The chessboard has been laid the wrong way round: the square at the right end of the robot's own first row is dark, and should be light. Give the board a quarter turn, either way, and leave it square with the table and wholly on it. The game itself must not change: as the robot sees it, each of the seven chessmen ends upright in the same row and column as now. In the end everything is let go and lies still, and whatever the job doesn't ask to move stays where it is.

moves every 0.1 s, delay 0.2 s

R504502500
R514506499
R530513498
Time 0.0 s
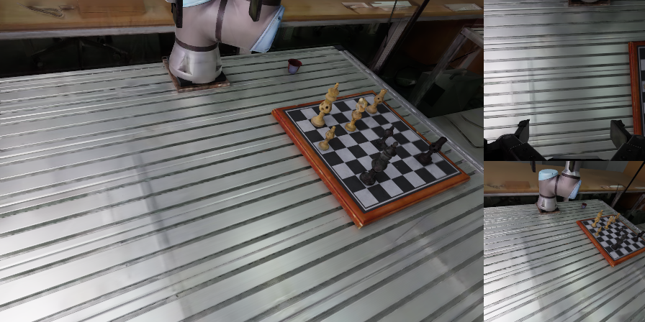C548 R500543341502600509593495537089

R551522498500499501500
R573532501
R594541507499498502500
R613550518
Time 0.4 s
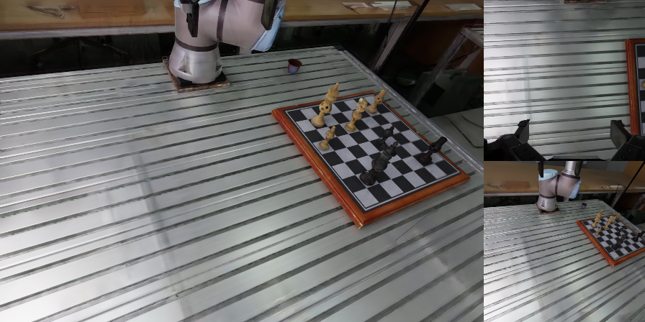C548 R506546341502600509593495537089

R592540517
R603546530
R613551545499499501500
R592541539
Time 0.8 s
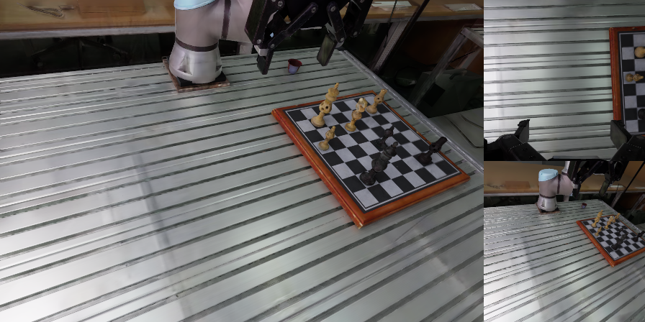C548 R529556343500600509592497538089

R604548557499498501500
R611554576
R589544566
R595550586499498501500
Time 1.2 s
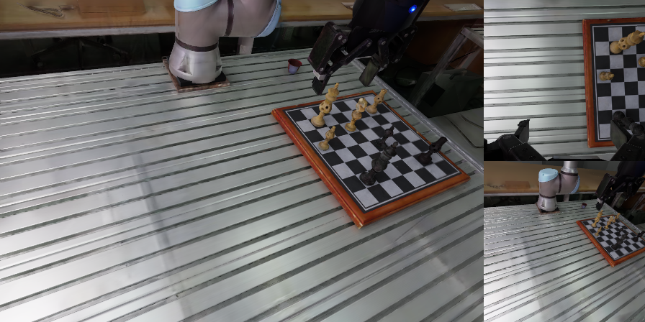C548 R554567353499600508592498539089

R568537567
R574543588
R575549608499498501500
R559540591
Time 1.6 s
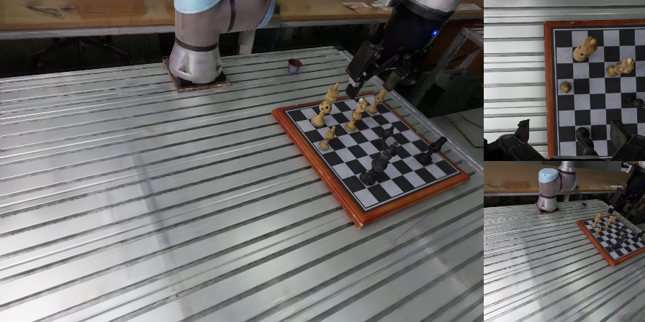C548 R576578371498600507591499540089

R558545609
R550547621
R537537598
R531539608499499500500
